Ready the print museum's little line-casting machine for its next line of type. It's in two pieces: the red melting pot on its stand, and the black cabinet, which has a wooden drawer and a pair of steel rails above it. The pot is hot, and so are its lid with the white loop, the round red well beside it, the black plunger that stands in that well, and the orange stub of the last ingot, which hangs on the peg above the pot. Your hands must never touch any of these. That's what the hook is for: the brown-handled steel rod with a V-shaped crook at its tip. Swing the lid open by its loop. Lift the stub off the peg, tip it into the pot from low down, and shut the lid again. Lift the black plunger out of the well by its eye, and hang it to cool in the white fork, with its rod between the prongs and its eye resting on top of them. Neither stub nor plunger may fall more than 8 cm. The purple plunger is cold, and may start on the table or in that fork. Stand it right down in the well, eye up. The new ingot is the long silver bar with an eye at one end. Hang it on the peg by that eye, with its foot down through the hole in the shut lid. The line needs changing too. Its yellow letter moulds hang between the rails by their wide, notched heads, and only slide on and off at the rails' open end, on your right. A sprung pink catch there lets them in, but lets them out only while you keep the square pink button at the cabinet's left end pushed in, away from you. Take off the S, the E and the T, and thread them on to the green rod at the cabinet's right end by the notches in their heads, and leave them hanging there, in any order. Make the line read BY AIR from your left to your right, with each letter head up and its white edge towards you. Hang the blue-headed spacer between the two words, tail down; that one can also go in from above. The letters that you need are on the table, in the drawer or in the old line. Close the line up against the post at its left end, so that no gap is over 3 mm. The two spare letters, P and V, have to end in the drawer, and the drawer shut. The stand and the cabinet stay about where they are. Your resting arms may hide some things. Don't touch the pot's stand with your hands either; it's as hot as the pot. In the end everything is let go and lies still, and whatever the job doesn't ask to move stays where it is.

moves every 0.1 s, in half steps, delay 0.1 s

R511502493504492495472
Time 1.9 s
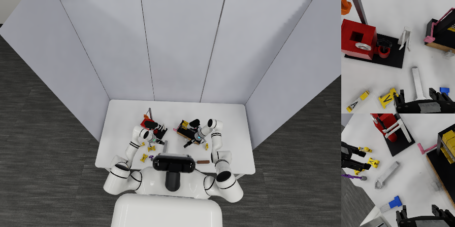C561 R531847372458590493572538559062e567768325 L478844375523596516595482473062e433778318

R522506484507484492472
R544514462514468482482
R563520447519454475500
R582524430519440466500e542536434
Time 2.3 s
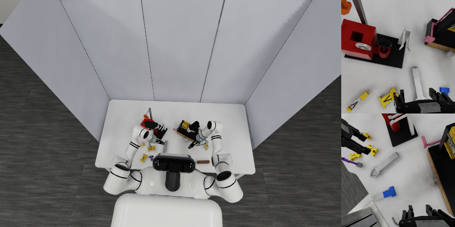C561 R538848368469595494563525574035e569772320 L478844375523596516595482473062e433778318

R599528422519430460500e557530426
R601524428514434463500
R599522435510442463500
R577518449503454470500
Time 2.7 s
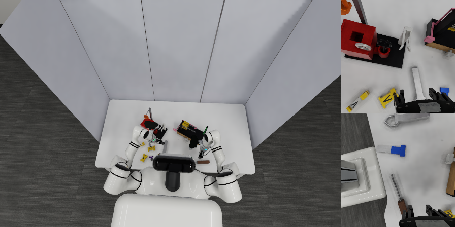C561 R555853354497600498522503597035e577777308 L478844375523596516595482473062e433778318

R566514458500464475500e546494475
R546508475501476484500e541488490
R534504486501486490500
R519502493500494494500
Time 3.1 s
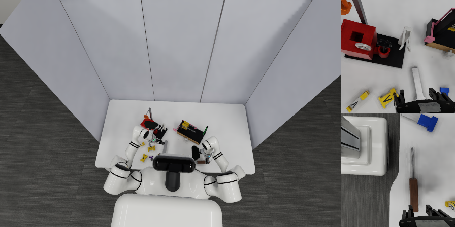C561 R565856346512599500498500600035e583777302 L478844375523596516595482473062e433778318

R509500499
R504500499
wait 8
R502516501
R504534501
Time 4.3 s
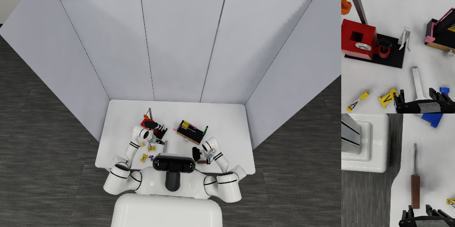C561 R567856346514599500497500600035e584777302 L478844375523596516595482473062e433778318

R504544499
R499548497
R497538497
R495528496e508496501
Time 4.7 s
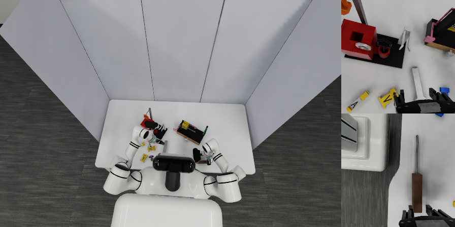C561 R569864346515599500497500600035e584777301 L478844375523596516595482473062e433778318

R492516498e510496503
R499504502
hold
hold
